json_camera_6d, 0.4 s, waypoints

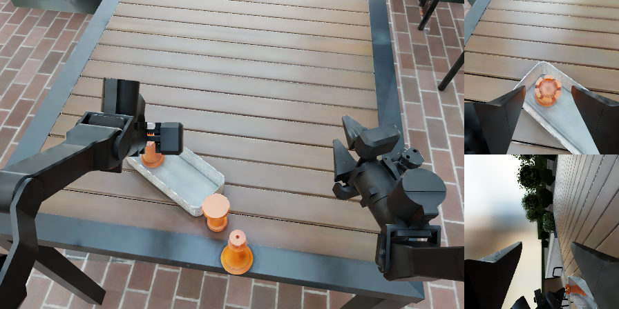R 199 -38 658, -32 -79 52, 0 55 83, 65. L -187 -39 768, 1 -11 99, 100 2 0, 61. Camera 728, 0 -55 -83
{"right": {"position": [0.199, -0.038, 0.658], "rotation": [0.948, -0.266, 0.177, -0.001, 0.553, 0.833], "gripper": 0.065}, "left": {"position": [-0.187, -0.039, 0.768], "rotation": [0.016, -0.993, -0.113, 1.000, 0.016, -0.003], "gripper": 0.061}}

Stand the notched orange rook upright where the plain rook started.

{"right": {"position": [0.199, -0.038, 0.658], "rotation": [0.948, -0.266, 0.177, 0.000, 0.553, 0.833], "gripper": 0.065}, "left": {"position": [-0.186, -0.034, 0.804], "rotation": [0.015, -0.993, -0.116, 1.000, 0.016, -0.006], "gripper": 0.061}}
